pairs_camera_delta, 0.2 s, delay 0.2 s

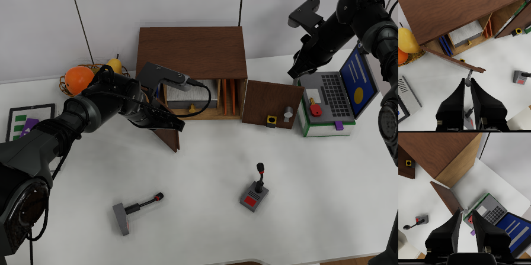R 224 -143 915, -25 34 91, 69 -60 41, 24. L -93 -28 880, 18 18 97, 90 35 -24, 11. Camera 869, 0 -56 -83

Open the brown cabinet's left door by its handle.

L: position x=-94 y=+1 z=+0 rotation rx=-2.4 ry=+2.9 rz=+6.8 grip=-5
